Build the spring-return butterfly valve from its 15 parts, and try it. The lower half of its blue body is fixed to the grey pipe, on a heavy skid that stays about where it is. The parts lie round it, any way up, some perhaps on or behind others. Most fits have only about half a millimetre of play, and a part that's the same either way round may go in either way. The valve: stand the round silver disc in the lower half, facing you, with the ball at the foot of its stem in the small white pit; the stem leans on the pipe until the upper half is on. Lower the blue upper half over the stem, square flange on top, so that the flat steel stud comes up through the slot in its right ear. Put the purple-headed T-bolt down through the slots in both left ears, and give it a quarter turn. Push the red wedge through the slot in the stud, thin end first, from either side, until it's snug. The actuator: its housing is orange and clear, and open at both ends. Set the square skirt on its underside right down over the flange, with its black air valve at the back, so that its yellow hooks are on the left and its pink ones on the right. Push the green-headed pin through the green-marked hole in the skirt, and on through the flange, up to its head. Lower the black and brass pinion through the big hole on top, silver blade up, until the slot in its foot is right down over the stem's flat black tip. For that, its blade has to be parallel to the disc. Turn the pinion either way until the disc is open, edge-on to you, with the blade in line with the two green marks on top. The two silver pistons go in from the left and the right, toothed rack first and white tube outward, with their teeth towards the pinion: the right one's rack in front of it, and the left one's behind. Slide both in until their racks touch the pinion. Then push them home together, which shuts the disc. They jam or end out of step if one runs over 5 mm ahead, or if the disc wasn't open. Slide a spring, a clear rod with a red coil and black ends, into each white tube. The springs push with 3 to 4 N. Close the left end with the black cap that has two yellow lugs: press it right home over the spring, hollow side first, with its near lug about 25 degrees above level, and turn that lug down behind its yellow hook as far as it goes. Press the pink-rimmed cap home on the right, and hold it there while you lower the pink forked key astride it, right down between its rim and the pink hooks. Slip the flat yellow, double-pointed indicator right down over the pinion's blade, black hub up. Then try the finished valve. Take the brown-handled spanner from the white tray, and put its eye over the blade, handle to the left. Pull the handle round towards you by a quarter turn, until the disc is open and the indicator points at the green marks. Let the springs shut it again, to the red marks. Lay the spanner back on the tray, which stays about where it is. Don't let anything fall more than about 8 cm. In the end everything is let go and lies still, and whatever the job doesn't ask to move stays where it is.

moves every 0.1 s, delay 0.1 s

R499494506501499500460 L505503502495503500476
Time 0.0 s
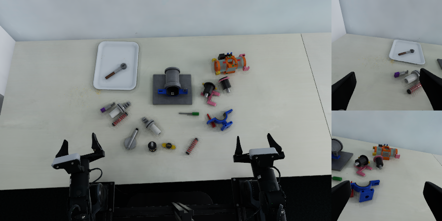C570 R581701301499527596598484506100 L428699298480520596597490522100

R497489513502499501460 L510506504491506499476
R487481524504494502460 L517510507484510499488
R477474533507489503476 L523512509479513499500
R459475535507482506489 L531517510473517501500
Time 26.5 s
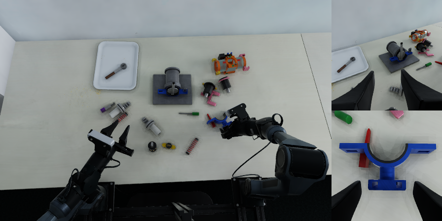C570 R570740321469590530587514547071 L466694309542523588590500457043

R497507502
R497507502
R498505502
R499503501
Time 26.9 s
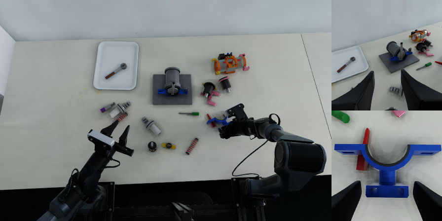C570 R569743321469590530587514547071 L466694309542523588590500457043

hold
hold
hold
hold
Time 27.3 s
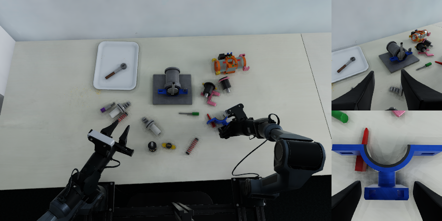C570 R569743322469590530587514547071 L466694309542523588590500457043

R499500500500499500460
R499500500500499500460
R499500500500500500460
R500499500500500500460
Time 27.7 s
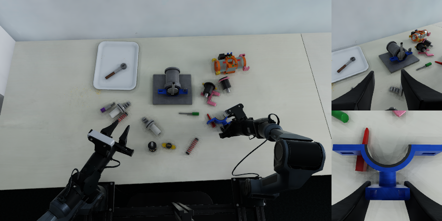C570 R569743322469590530587514547044 L466694309542523588590500457043

R500499500500500500460
R500500500500500500460
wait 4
R500493500
R501487500500501500490
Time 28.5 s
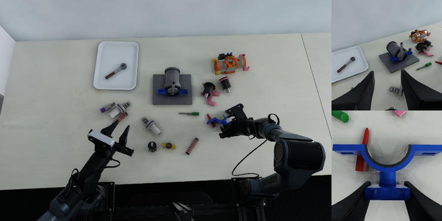C570 R569743321469590530587514547044 L466694309542523588590500457043

R497472502501497500490
R491458506502493501490
R484442509503479497490
R480434509503468493490
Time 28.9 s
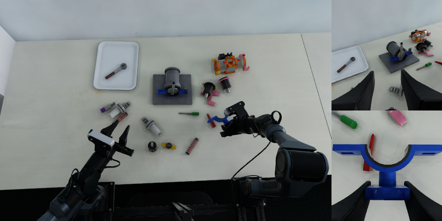C570 R568735322468590529585513551044 L466694309542523588590500457043

R488438506503463484490
R498446503503463478490
R504460508505465474490
R507470513507465472490
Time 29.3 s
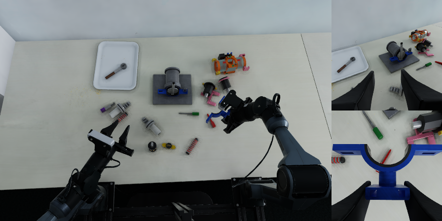C570 R564717325473594520557499582044 L466694309542523588590500457043

R504478521509465473490
R501484527510465473490
R496487531510464474490
R492486534510463475490
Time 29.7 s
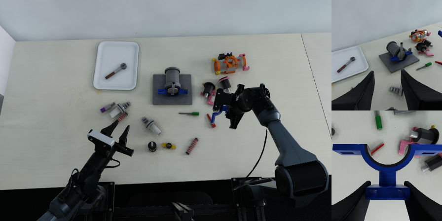C570 R564711331493597522517479596044 L466694309542523588590500457043

R488483536511463475490
R484481537512463475490
R479479538513464475490
R475477538513464475490
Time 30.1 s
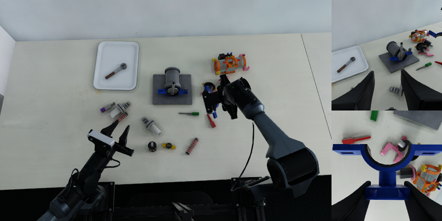C570 R559708341507594534469470590044 L466694309542523588590500457043

R469473539514465474490
R465471539515465474490
R460471538517466474490
R456472536518467473490
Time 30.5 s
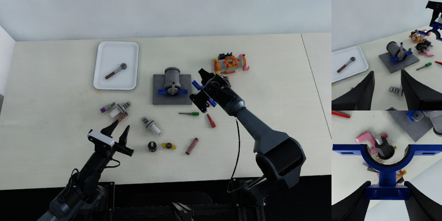C570 R548702352515585551428474564044 L466694309542523588590500457043

R449479535521469474490
R442484535524469475490
R439497528524471479490
R436507522523473484490
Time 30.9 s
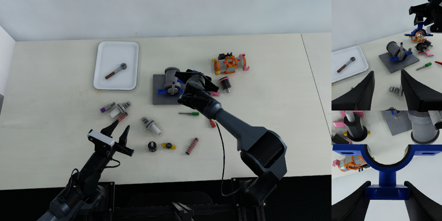C570 R531700362515567572405490529044 L466694309542523588590500457043

R445513513518477490490
R456517505513481493490
R475515500508489497490
R488512498505495499490
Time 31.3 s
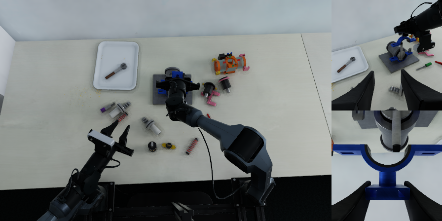C570 R514707365501553585400499502044 L466694309542523588590500457043

R496504499503499500490
R499498501
R500494502
R500494502
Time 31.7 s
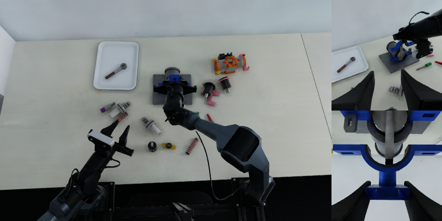C570 R512711364499551586400499500044 L466694309542523588590500457043

R500494502
R500494502
R501494502
R501495502
R501496501
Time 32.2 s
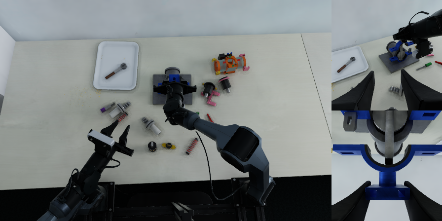C570 R512711364499551586400500499044 L466694309542523588590500457043

R501496501
R501497501
R501497501
R500497500
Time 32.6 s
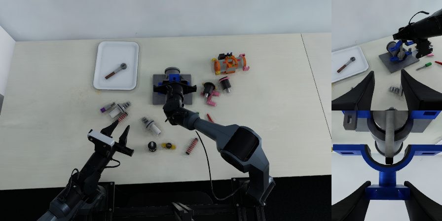C570 R512710364499550586400500499044 L466694309542523588590500457043

R500498500
R500498500
R500498500
R500498500
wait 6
R499499502501500501490
R499498503
R499501503
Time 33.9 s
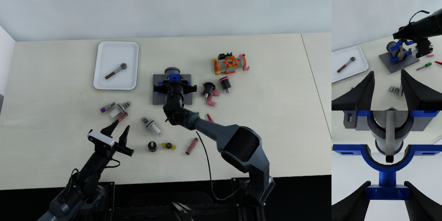C570 R512710364499550587400499500044 L466694309542523588590500457043

R499505502
R499508502
R500511501
R500513501500500500490
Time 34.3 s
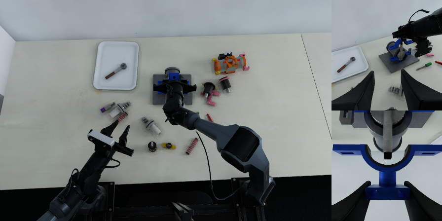C570 R511709365499548587400498500044 L466694309542523588590500457043

R500515500
R500515498
R501516497
R501515495498499498490
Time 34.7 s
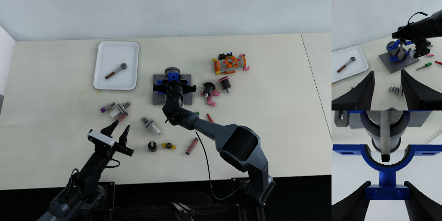C570 R511710365498547588400496500044 L466694309542523588590500457043

R500514495498499497490
R500514494498499498490
R500513494
R501514494
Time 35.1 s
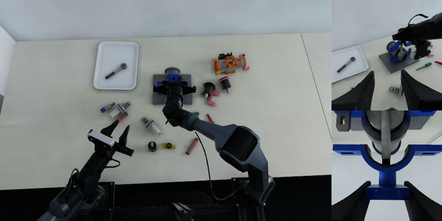C570 R511711364498547588400496500044 L466694309542523588590500457043

R501513494
R501513496
R501512497
R502513498498500497490
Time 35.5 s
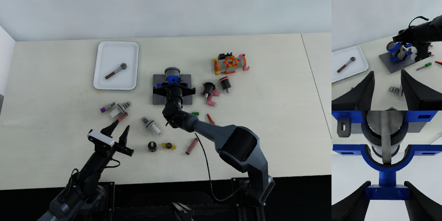C570 R511712363497547588400496499044 L466694309542523588590500457043

R502515497498500497490
R502516497498500497490
R502516498
R502517498
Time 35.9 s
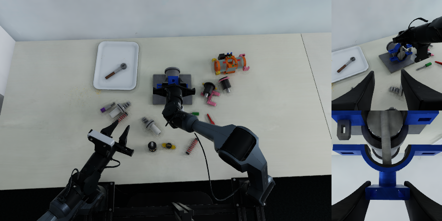C570 R511713363498547588400496499044 L466694309542523588590500457043

R501518497
R501519497
R502521497
R502523497
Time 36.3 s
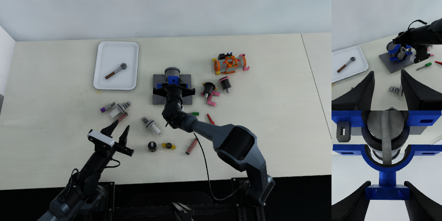C570 R511714364498546589400497499044 L466694309542523588590500457043

R501526496497500499490
R500528495496500499490
R500529495496500499490
R500500500500500500490
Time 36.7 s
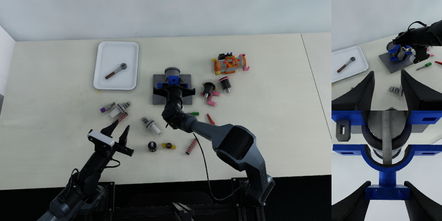C570 R511714364499544590400497500044 L466694309542523588590500457043

hold
R500504500
R500504500
R500504500
R501500501
R502495502497500500490
R502493502496500499490
R503491503496500499490
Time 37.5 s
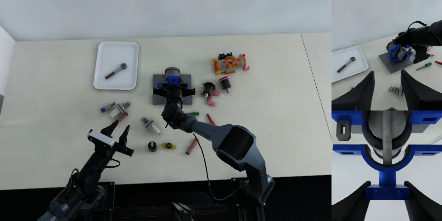C570 R511713364499545590400498500044 L466694309542523588590500457043

R503491502496499499490
R502493502495499499490
R501497501496499500490
hold
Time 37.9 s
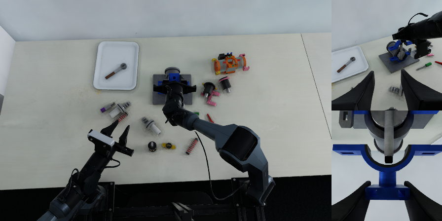C570 R512710365499547588400499500044 L466694309542523588590500457043

hold
R501502500
R501502500
hold
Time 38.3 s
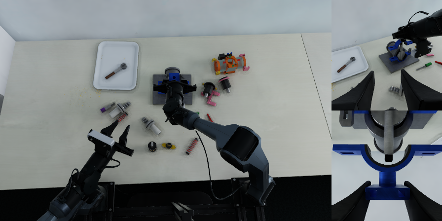C570 R512710365499548587400498500044 L466694309542523588590500457043

hold
hold
hold
hold
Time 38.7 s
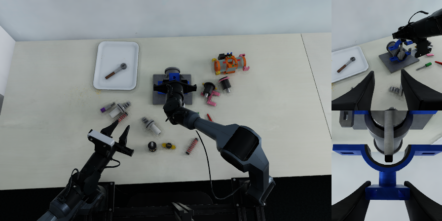C570 R512710365498549587400498499044 L466694309542523588590500457043

R499500498
R497499496500500499490
R497502496
R497505497
R497506498
R498508498
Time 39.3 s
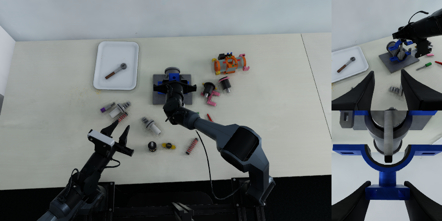C570 R511710365498549587400498499044 L466694309542523588590500457043

R498510498
R498512498
R499512497
R499511495
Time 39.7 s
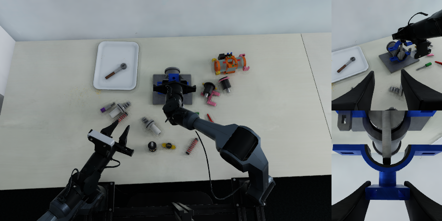C570 R511711365498549587400497500044 L466694309542523588590500457043

R499510495
R498509495
R499509495
R499509494
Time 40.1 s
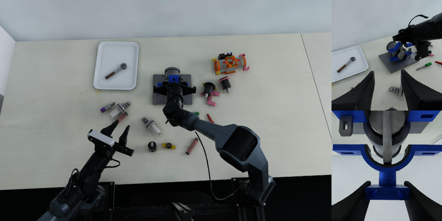C570 R511712364498549587400497499044 L466694309542523588590500457043

R499509494
R500509494
R500508496
R500508497
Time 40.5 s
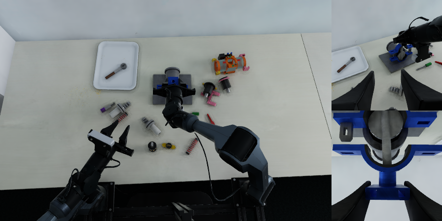C570 R511714362497550587400497499044 L466694309542523588590500457043

R500508498
R501510498
R501511498
R500511498
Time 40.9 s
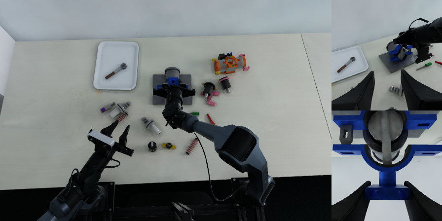C570 R511714362498550587400497499044 L466694309542523588590500457043

R501512499
R502513500
R502514500
R502517500500502498490
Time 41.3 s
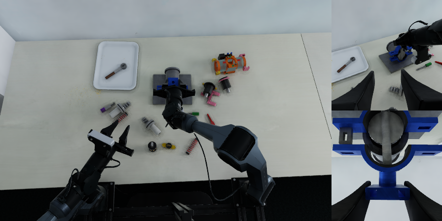C570 R511715363497549587400497499044 L466694309542523588590500457043

R502519500
R500500500500500500490
hold
R500503500
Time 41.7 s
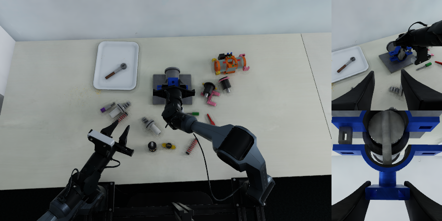C570 R511715363498548588400498499044 L466694309542523588590500457043

R500503500
R500503500
R500498499
R500492498499500499490
R500493498
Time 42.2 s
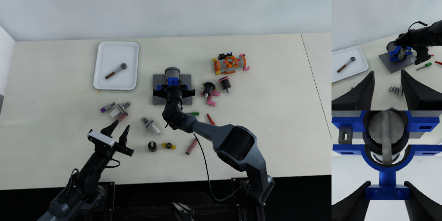C570 R511715363498548588400498499044 L466694309542523588590500457043

R500494499
R499496500
R499497500
R499497500
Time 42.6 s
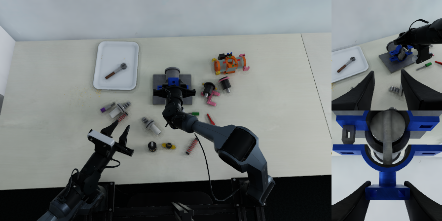C570 R511714362498549587400499499044 L466694309542523588590500457043

R499497500
R499498500
hold
hold
hold
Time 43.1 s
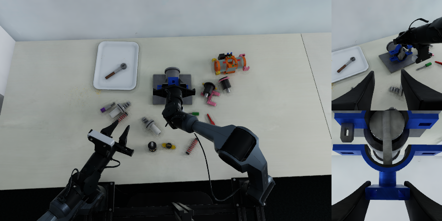C570 R511714362498549587400498499044 L466694309542523588590500457043

hold
R502501501500501499490
R504502503
R504503503500502499490
R504504503
R504505503
R503507502
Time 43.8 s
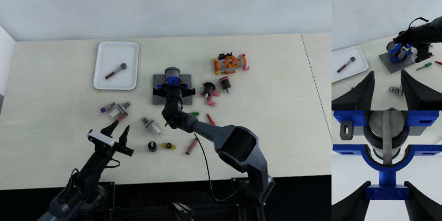C570 R511713363498548588400498499044 L466694309542523588590500457043

R503509502
R503510502
R503511502
R503511502
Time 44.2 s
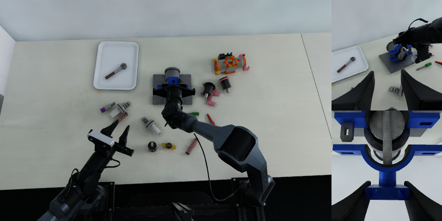C570 R511714363499549587400499499044 L466694309542523588590500457043

R502512501
R501513500
R501512500
R501513500
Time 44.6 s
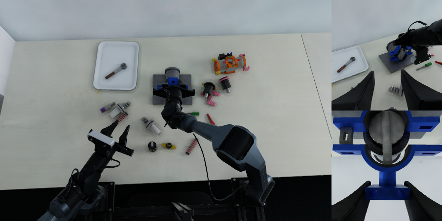C570 R511716363499549587400498500044 L466694309542523588590500457043

R501514499
R501516499
R501519498
R500500500500500500490
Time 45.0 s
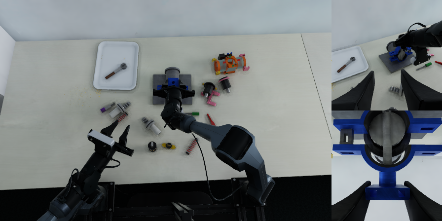C570 R511716363500547588400498501044 L466694309542523588590500457043

R500500500
R500502500
R500502500
R501497501499499500490
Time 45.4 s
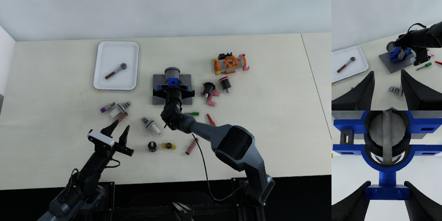C570 R511716363500547588400498501044 L466694309542523588590500457043

R502493501497498499490
R502494501497498499490
R502497501
R502501502
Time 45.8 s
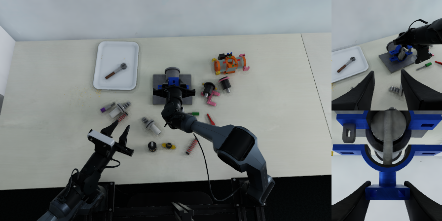C570 R511714362500548588400500500044 L466694309542523588590500457043

R501502502
R501502502
R501502501
R501502501
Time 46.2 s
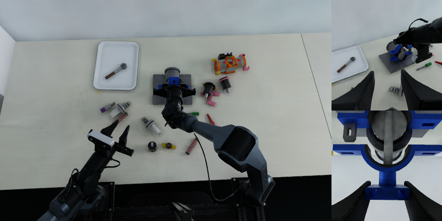C570 R512714363500549587400500500044 L466694309542523588590500457043

hold
hold
hold
hold
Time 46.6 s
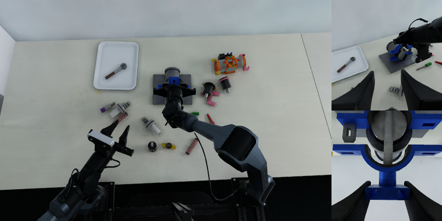C570 R512714363499549587400499500044 L466694309542523588590500457043

R498501499
R496502498500500501490
R496503498
R495503498
R495504498
R495504498
R496506498
R496508498
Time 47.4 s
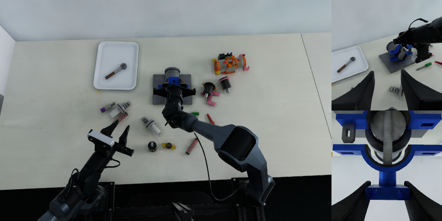C570 R511714363499549587400498500044 L466694309542523588590500457043

R496509498
R496510498
R497512498
R498513499
